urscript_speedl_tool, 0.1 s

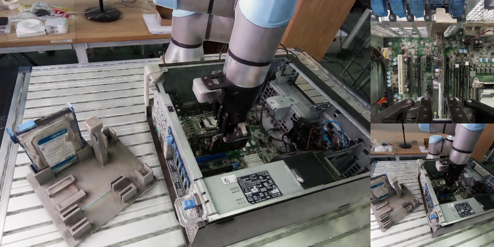R 131 401 353, 0 100 0, -31 0 95, 16. Camera 512, 8 71 70, 99 -11 0

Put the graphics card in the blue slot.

speedl(in_tool([0.008, 0.002, 0.011, 0.00, 0.00, 0.00]), a=5)
rq_move(255)
